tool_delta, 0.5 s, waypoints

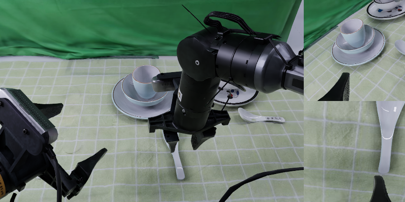R 74 413 283, -2 100 2, 99 1 16, 39. L -109 331 244, 52 37 77, 73 29 -62, 99. Camera 508, 2 72 69, 100 -3 0

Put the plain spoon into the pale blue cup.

R491499585498498500499 L500500500500500500501
